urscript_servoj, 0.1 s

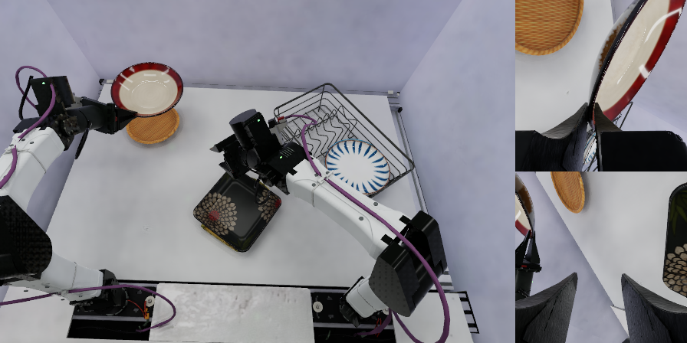R joints 43 97 79 -25 2 93, 335 46 199, 57 47 -67, -52 -43 -74, 44. L joints 11 95 75 -21 21 -70, 462 308 191, 76 -21 -61, 58 -20 79, 6. Camera -22 -45 789, 47 -1 -88, 3 -100 2
servoj([0.7504, 1.6854, 1.3873, -0.4416, 0.0370, 1.6168]) # right
rq_move(134) # right
servoj([0.1900, 1.6621, 1.3112, -0.3688, 0.3638, -1.2232]) # left
rq_move(237) # left

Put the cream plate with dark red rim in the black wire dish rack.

rq_move(133) # right
servoj([0.0745, 1.5009, 1.2333, -0.3891, 0.5350, -1.1152]) # left
rq_move(255) # left
